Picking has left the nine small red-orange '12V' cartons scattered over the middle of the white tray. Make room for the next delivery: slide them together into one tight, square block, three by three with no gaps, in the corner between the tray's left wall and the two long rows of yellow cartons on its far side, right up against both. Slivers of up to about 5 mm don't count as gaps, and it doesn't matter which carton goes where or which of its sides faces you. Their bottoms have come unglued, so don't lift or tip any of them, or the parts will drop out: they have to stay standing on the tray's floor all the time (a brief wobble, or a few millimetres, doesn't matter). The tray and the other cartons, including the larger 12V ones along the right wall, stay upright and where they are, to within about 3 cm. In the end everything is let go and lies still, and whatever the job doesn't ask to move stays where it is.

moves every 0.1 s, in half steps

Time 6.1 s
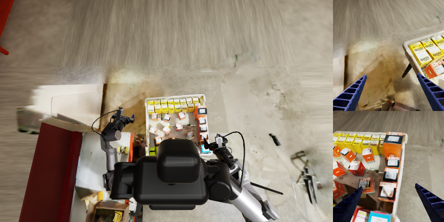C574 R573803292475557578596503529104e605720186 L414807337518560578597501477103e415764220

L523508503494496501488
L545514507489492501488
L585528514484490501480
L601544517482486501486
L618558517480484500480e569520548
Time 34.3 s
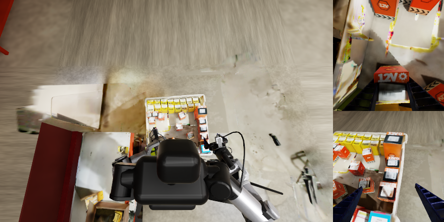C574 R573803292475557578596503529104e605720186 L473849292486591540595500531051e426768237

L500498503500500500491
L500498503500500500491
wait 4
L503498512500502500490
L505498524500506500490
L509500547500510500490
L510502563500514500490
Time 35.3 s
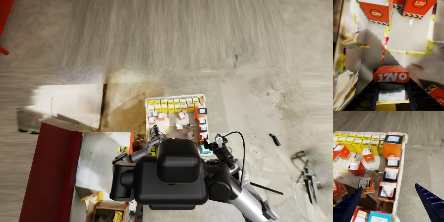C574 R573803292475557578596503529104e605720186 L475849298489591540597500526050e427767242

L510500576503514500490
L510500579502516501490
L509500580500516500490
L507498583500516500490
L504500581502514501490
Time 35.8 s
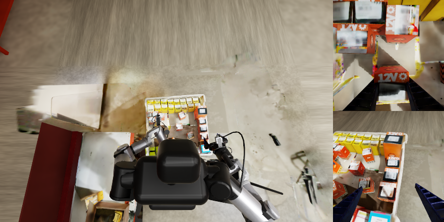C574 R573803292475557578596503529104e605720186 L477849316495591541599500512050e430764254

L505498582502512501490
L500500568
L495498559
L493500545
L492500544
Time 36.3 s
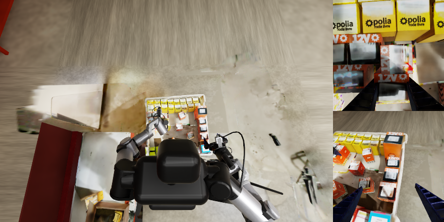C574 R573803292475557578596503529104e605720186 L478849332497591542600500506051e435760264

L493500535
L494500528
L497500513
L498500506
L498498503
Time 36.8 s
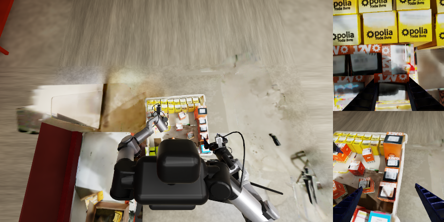C574 R573803292475557578596503529104e606721187 L477849337497591542600500506051e437758267

L498498503
L499498504
L498498503
L498498503
hold
R481492521496498495487 L499498502500500500515
R461486541493496490487 L500498500500500500515
R426484577489492491480 L498484499500500500510
R406496597482490494487 L498474493
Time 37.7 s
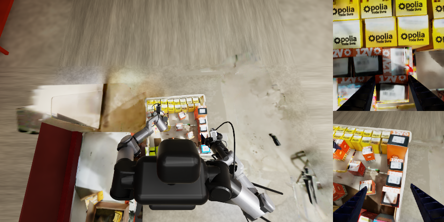C574 R567804299477565573595500530086e607729193 L477847338497590543600500506063e437758267

R393508610482486494481 L500460493
R394524608482486494487 L505452494
R401546603480490493492 L471452485501502498500
R405556601482490491500 L438456475
R411570593482490491500 L399462461502504501505
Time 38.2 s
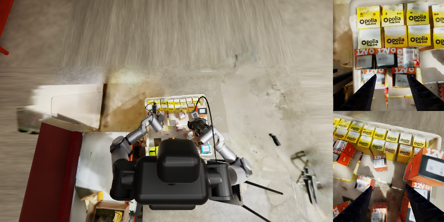C574 R539814327475579556592500540066e596754238 L467834336497590544600500505064e422755263

R417578588482490491500 L388460455504508498505
R429592576483492492500 L375468450506506499505
R440600568485494493500 L378470452506506499500
R467586540489498494500 L381478452503506500500
R487562520495500496500 L381484454503506500500
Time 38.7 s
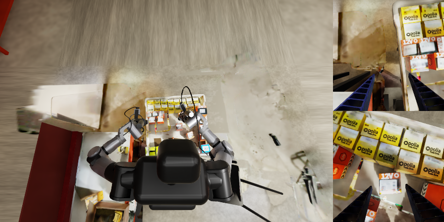C574 R524835343477586545589500545066e575758261 L435825326500587549600500500070e394745248

R499534504 L414496462
R500510500 L439504471500502500500
L478504483e488492473
L491506488e499504484
L506506492
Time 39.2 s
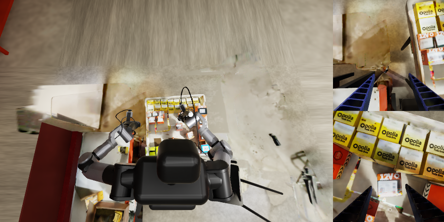C574 R524838343477587545589500545066e574758261 L424824322500586551600501498070e387739240

L503506492
L502506491
L502506491
L502504494
L502502497
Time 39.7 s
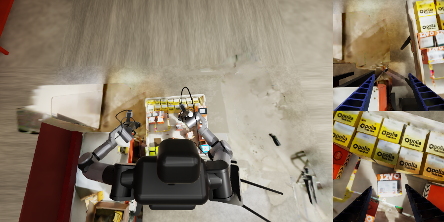C574 R524838343477587545589500545066e573758262 L424825322501587550600500498070e387739240

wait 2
R499514502
R499528502
R501546498
R501554498
R502546497
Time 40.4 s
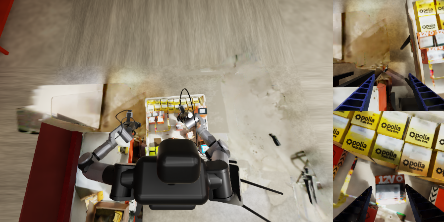C574 R523847344477586545589500546066e570759262 L424825322501587550600500498070e387739240

R504532498
R503512500498500499469
R501502498498500499469
R500498500500500500482
R500498500500502500488
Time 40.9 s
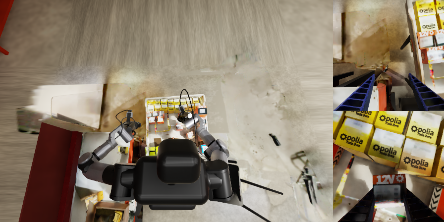C574 R524849343477587544589500546048e568759262 L424825321501587550600500498070e387739240

R500498500500502500489
R498500499499500502489
hold
R489498494500494500490
R478498486500488500490
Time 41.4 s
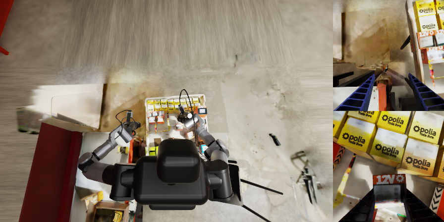C574 R523849343477587544588500547047e568759262 L424825321501587550600500498070e387739240

R458498470500476500490
R445502460500468500490
R451502465499478502490
R465500476499490502490
R481500485
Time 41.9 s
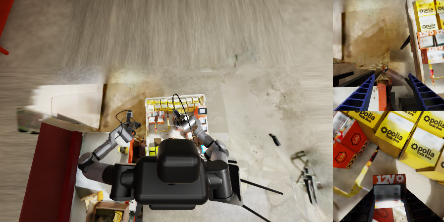C574 R512849336469587539578500562047e568760261 L424825321501587550600500498070e387739240

R492500494
hold
hold
R498500499500500500515
R498500499500500500515
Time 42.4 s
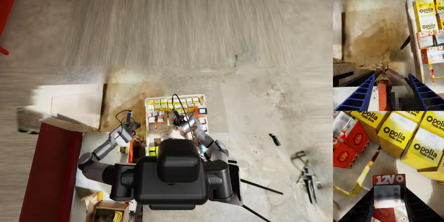C574 R512849336469587539578500562055e568760261 L424825321501587550600500498070e387739240

R498482499500498500511
R500468497
R503454500
R501448498
R509456479500522500500
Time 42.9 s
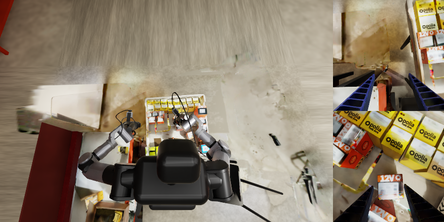C574 R512839335470587540580500560061e571760259 L424825321501587550600500498070e387739240

R516468457500542500500
R516490429499558502507
R518500421500568503507
R514510430499552502500
R508512450499536502500e488510466
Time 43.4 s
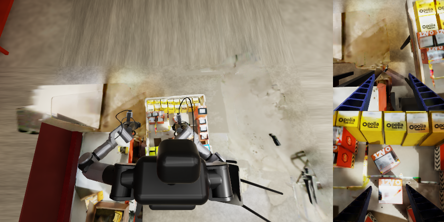C574 R517837320492586550599500515067e567767243 L424825321501587550600500498070e387739240

R505508476500518500500e502502491
R503504490
R504502498
R502502497
R504502498
R502502497
R501502498
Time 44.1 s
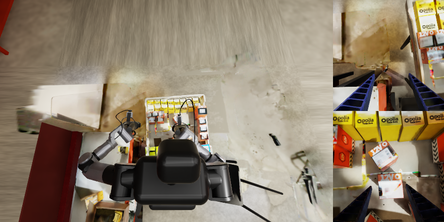C574 R517838318495586550599500511067e567767242 L424825321501587550600500498070e387739240

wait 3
R502514501
R503528500
R501544498
R500554497e499498512
R500544497e502496517
